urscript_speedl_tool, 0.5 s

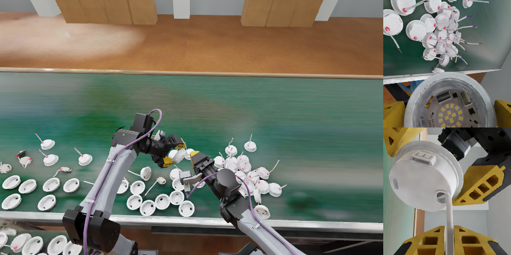R 7 568 378, -58 -4 81, -1 -100 -5, 3. L -55 587 398, 75 64 20, 54 -75 38, 73. Camera 902, 0 74 68, 100 -1 0

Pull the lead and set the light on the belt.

speedl(in_tool([-0.008, -0.027, -0.016, 0.06, -0.08, 0.64]), a=5) # right
rq_move(255) # right
speedl(in_tool([0.000, 0.000, -0.001, 0.00, 0.00, 0.00]), a=5) # left
rq_move(91) # left
